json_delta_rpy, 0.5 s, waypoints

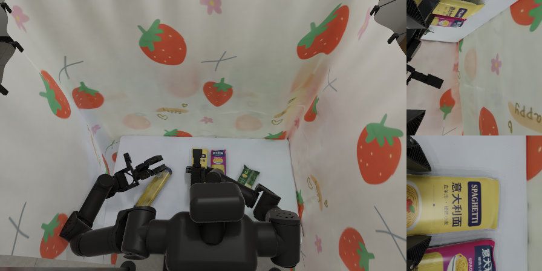R 421 59 19, 49 0 -87, 0 -100 1, 91. L 392 223 192, 51 -86 1, 0 1 100, 108. Camera -83 27 1333, 48 1 -88, 4 -100 1

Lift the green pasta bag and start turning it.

{"right": {"position": {"x": -11.4, "y": -32.6, "z": 54.1}, "rotation": {"roll": 0.1, "pitch": -0.6, "yaw": -7.1}, "grip": 0.85}, "left": {"position": {"x": -1.9, "y": -15.8, "z": -1.1}}}
